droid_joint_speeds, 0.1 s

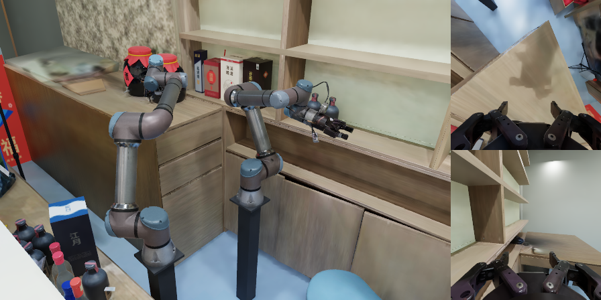R joints 265 -118 104 26 72 -3, -426 -481 480, -95 -22 -21, -22 97 0, 86. L joints 40 -63 48 -103 -80 -15, 640 -179 453, 43 -24 -87, 53 85 2, 88. Camera -1034 904 1119, 63 -62 -46, -70 -71 0

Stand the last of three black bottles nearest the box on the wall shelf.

[-0.48, 0.04, 0.10, -0.14, 0.22, 0.05, 0.03, 0.00, 0.00, 0.00, 0.00, 0.00, 0.00, 0.00]
